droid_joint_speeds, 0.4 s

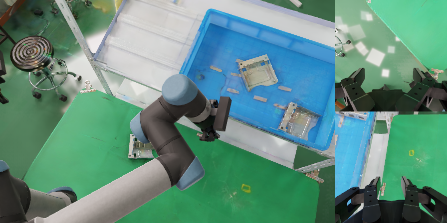R joints -212 -90 100 -125 -106 46, 525 -496 360, 19 -44 -88, -97 -19 -12, 38. L joints -203 -116 115 -88 -91 18, 329 251 324, -1 -1 -100, -65 -76 1, 85. Camera 197 -480 1135, 37 18 -91, 44 -90 0

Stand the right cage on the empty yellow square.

[-0.10, 0.53, -0.75, 0.17, -0.02, 0.10, 0.55, 0.00, 0.00, 0.00, 0.00, 0.00, 0.00, 0.00]
